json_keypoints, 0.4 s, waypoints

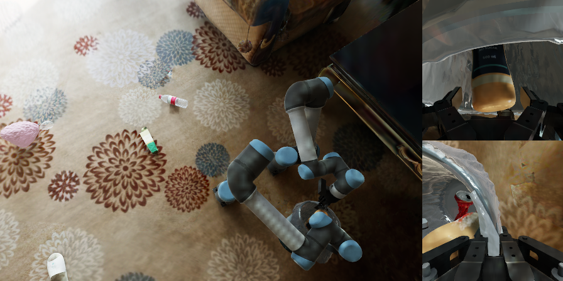R -311 -171 271, -26 42 -87, 47 -73 -49, 6. L -367 -127 322, 19 -30 -94, 84 54 0, 77. Camera -12 331 1455, 26 -15 -96, -50 -87 0
{"right": {"points": [-279.3, -221.1, 375.1, -317.2, -161.3, 277.3, -304.9, -180.7, 264.2]}, "left": {"points": [-389.9, -91.3, 434.7, -326.3, -100.8, 322.3, -408.1, -153.1, 322.4]}}

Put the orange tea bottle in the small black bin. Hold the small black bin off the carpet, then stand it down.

{"right": {"points": [-279.3, -221.1, 375.0, -315.7, -163.6, 275.7, -306.3, -178.5, 265.7]}, "left": {"points": [-397.6, -77.5, 498.6, -334.2, -87.1, 386.1, -416.2, -139.4, 386.4]}}
